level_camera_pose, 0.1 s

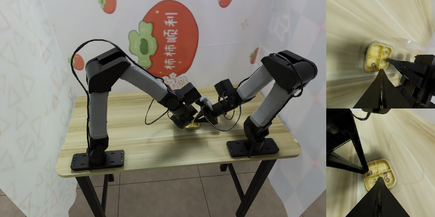R 149 697 716, -80 60 2, 7 6 100, 0. L 117 679 685, 42 84 36, 73 -54 41, 0. Camera 724, 0 66 75, 100 0 0
R537674429420560502507506600000 L529670421542584536573446541000

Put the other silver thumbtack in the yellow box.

R538676429422562503509506599000 L527671421540584537573446542000
